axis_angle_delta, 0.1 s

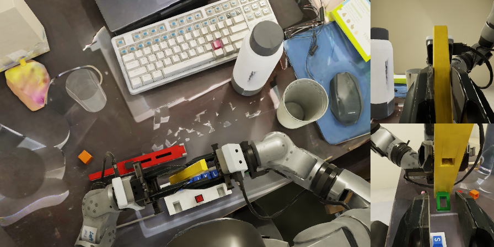R 177 4 140, 1 100 -1, 100 -1 -2, 25. L 180 8 183, 1 -92 40, -100 0 2, 18. Camera 108 26 984, 19 -6 -98, -30 -95 0

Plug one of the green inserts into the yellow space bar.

right position: 0.1 -0.4 -0.3; rotation: -0.71 0.60 -0.37 0.5; gripper: 2.6
left position: 0.0 0.0 0.0; rotation: -0.44 -0.82 0.35 0.1; gripper: 0.3
